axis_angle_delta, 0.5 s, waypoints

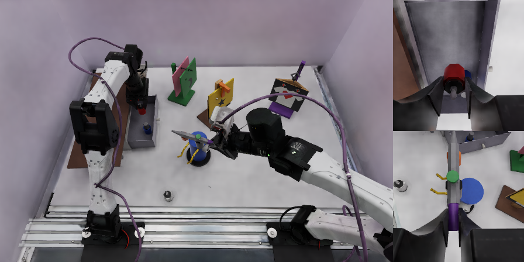R 214 -22 225, 38 83 -41, 92 -33 19, 13. L 465 255 99, 24 1 -97, 4 -100 0, 30. Camera -133 7 827, 54 2 -84, 1 -100 -3

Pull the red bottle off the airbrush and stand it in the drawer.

right position: 0.0 0.0 0.1; rotation: 0.73 -0.68 0.00 0.1; gripper: 0.0
left position: 0.4 -0.1 -0.3; rotation: 0.02 -0.99 0.12 4.2; gripper: 0.0
